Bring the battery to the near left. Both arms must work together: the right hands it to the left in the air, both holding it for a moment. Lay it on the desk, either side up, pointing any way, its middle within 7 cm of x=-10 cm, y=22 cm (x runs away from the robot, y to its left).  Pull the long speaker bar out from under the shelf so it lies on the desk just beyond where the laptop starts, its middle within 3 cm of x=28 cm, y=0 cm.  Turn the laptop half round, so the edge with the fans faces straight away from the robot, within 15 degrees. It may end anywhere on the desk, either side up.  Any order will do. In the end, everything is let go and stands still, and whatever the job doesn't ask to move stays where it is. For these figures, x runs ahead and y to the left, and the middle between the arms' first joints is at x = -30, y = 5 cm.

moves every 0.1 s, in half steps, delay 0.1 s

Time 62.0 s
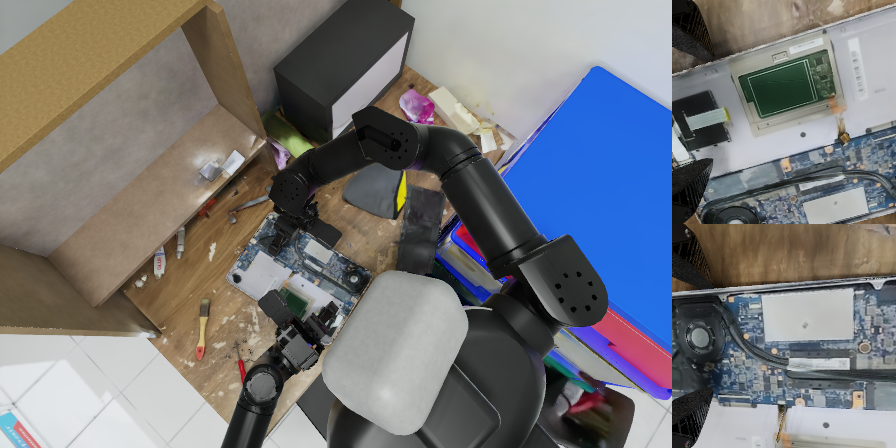C574 R462775316481598491447482417093e531652326 L484774263509595528573474563093e446708168

R475496472497486508500e503520499 L531492526503488492500
R481498469494488506500 L522494526502488494500
R484498473496484507500 L517494530499482494500
R476498471497482508500 L527492536500480493500
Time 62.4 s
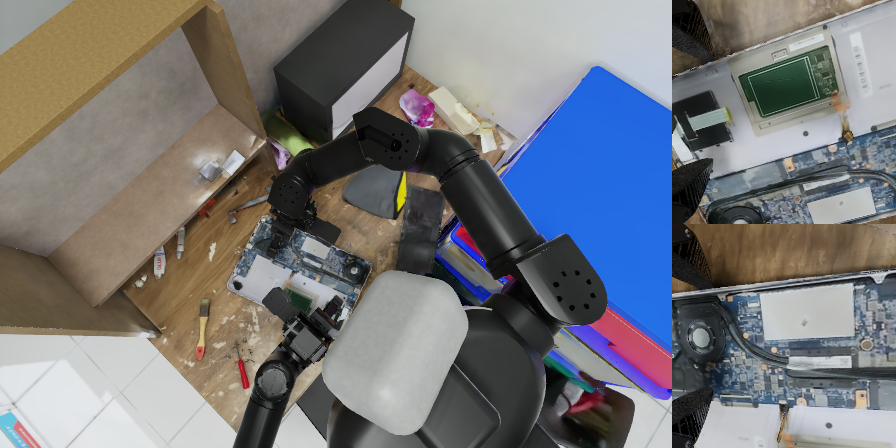C574 R458775316479597490457482412093e531654325 L488774265509596526566474571093e451711170

R477498469496486507500 L530492535503486492500e513512525
R500500500500500500500 L500500500500500500500
R500500500500500500500 L500500500500500500500
R499500494 L474504488495492504500
